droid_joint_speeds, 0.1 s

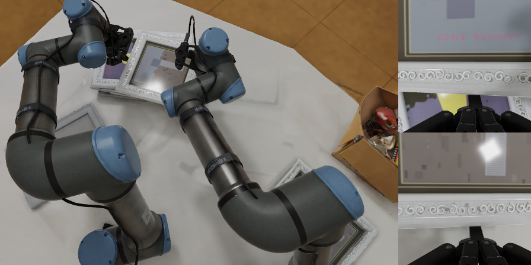R joints -49 -119 -81 -58 93 -51, 635 131 164, 13 17 -98, 99 0 14, 1. L joints -58 -112 -89 -68 77 121, 637 416 164, 13 -18 -97, -99 0 -14, 1. Camera 125 -14 1148, 30 9 -95, 28 -96 0

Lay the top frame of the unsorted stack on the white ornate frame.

[-0.04, 0.11, -0.20, 0.09, 0.01, -0.05, 1.00, -0.06, 0.07, -0.12, 0.05, 0.00, -0.01, 0.99]
